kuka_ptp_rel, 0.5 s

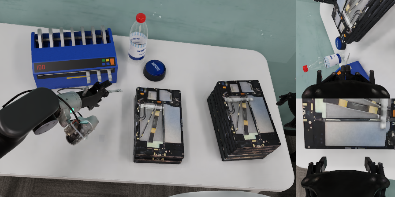R joints 118 67 -129 -87 24 8 71, 419 -366 157, 2 21 -98, 100 6 3, 70. L joints -69 70 96 -99 34 -16 -2, 490 194 156, 56 -62 -55, -36 41 -84, 1. Camera -4 206 932, 52 -15 -84, -7 -99 13

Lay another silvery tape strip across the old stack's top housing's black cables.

L: PTP_REL {A1 -4.09, A2 -23.50, A3 -2.28, A4 27.58, A5 24.65, A6 -33.36, A7 22.08}
L: GRIP(0.0)
